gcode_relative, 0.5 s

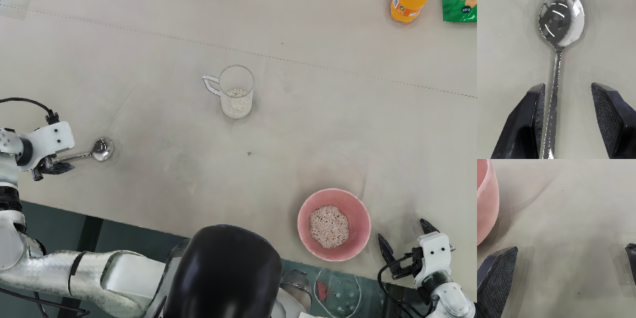R 236 -266 23, 69 55 -46, 60 -80 -6, 81. L 166 376 47, 25 -35 -90, -79 -62 2, 34. Camera 29 -11 1057, 23 8 -97, 32 -95 0

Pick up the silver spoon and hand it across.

T2 G91 G1 X12.7 Y-2.3 Z-25.3 A0.3 B-0.7 C0.8 S28.0
